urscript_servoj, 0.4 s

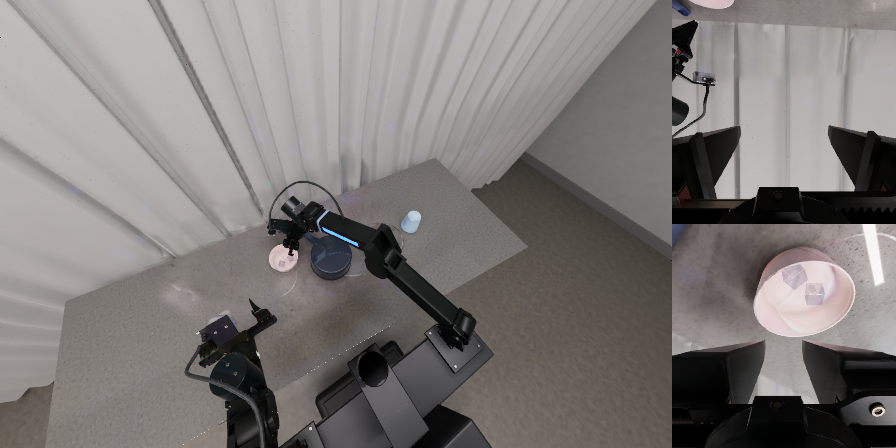R joints 22 159 141 -47 -20 -26, 551 30 114, 24 46 -85, -80 60 10, 32. L joints -6 56 23 15 -6 -2, 340 232 305, 94 0 -34, 0 100 0, 85. Camera 127 69 884, 44 -27 -85, -52 -85 0
servoj([0.3755, 2.7709, 2.4686, -0.8226, -0.3428, -0.4489]) # right
rq_move(158) # right
servoj([-0.1026, 0.9754, 0.4014, 0.2542, -0.0979, -0.0317]) # left
rq_move(0) # left

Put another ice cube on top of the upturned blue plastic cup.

servoj([0.4002, 2.7796, 2.4174, -0.7555, -0.3300, -0.4238]) # right
rq_move(161) # right
